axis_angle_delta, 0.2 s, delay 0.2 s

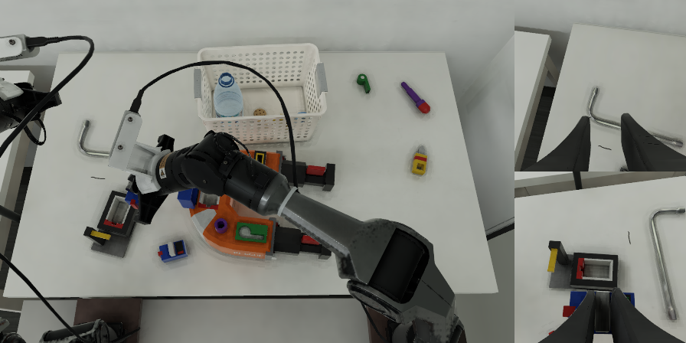R 248 200 210, 15 65 -74, 98 -21 1, 10. L 356 359 304, 65 12 -75, 17 -98 0, 21. Camera 2 5 856, 39 -1 -92, -1 -100 1

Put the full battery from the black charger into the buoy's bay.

right position: 0.6 -7.0 2.9; rotation: -0.18 0.31 0.93 2.4; gripper: 0.0
left gripper: 2.2
